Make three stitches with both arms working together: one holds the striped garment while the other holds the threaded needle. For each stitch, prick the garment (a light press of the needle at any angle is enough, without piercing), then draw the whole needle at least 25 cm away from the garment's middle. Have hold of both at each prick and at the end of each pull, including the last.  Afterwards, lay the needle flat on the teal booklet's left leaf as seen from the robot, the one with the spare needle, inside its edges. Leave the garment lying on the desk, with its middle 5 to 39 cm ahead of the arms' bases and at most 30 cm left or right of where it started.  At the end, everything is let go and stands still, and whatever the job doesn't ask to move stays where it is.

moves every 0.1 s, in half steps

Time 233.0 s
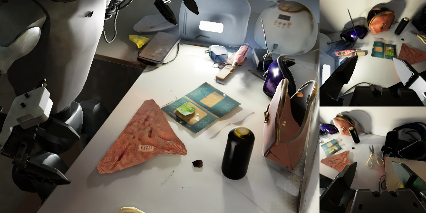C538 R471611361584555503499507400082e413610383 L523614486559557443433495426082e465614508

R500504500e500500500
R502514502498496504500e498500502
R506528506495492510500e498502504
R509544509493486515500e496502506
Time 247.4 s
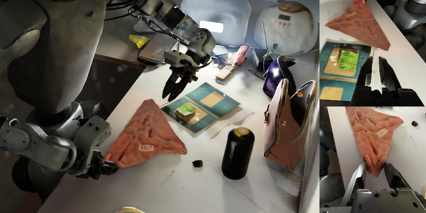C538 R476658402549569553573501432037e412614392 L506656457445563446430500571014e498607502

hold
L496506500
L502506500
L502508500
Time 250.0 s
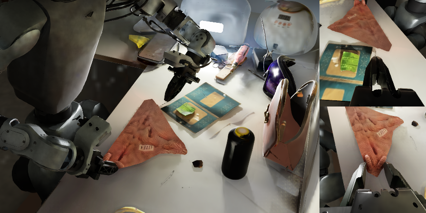C538 R476658402549569553573501432037e412614392 L506656457445562444430502572000e499606502

L500448500
L500452494
L503470486494500498500e506478506
L503488488e506488500
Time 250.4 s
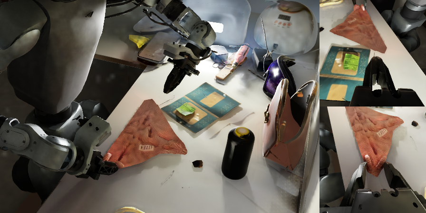C538 R476658402549569553573501432037e412614392 L506651458444563446431500572000e499602504

L503492492
L501494492
L504492494
L504494496
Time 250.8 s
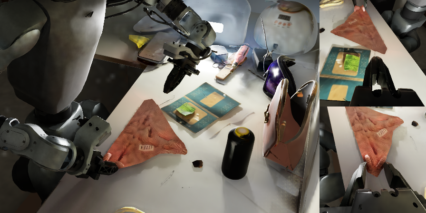C538 R476658402549569553573501432037e412614392 L505650457444562445431501572000e500601504

L504496496
L502498498
hold
hold
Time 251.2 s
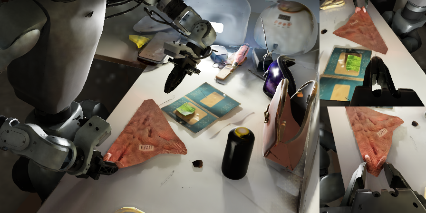C538 R476658402549569553573501432037e412614392 L506650457445562445430502572000e500601504

hold
L500504500500498500514
L500508502502498502514
L498510502502498502510
L496512502
